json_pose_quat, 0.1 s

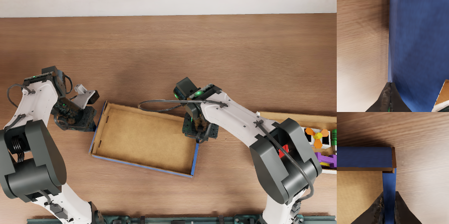R 272 -59 32, -9 -3 -100, -21 -98 5, 9. L 295 279 54, -12 -34 -93, -19 -92 35, 0. Camera 33 30 886, 35 1 -94, -1 -100 -1
{"right": {"position": [0.272, -0.059, 0.032], "rotation": [0.019, 0.993, -0.107, -0.043], "gripper": 0.009}, "left": {"position": [0.295, 0.279, 0.054], "rotation": [0.176, 0.978, -0.103, -0.044], "gripper": 0.000}}

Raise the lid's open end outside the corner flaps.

{"right": {"position": [0.274, -0.060, 0.030], "rotation": [0.018, 0.992, -0.118, -0.044], "gripper": 0.000}, "left": {"position": [0.302, 0.276, 0.069], "rotation": [0.160, 0.981, -0.110, -0.027]}}
